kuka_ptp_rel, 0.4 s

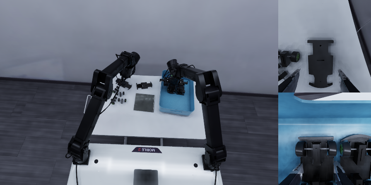R joints 18 137 99 -37 7 23, 486 -168 16, 26 -3 -97, -12 -99 0, 49. L joints -23 153 135 -70 -16 -85, 494 148 43, 11 23 -97, 89 -46 -1, 61. Camera -169 36 938, 54 1 -84, 4 -100 1

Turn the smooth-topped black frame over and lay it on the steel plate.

R: PTP_REL {A1 -0.03, A2 0.30, A3 0.98, A4 -1.11, A5 -0.55, A6 0.10}
R: GRIP(63.9)
L: PTP_REL {A1 0.22, A2 1.58, A3 -2.94, A4 4.75, A5 0.41, A6 -0.29}
L: GRIP(59.5)
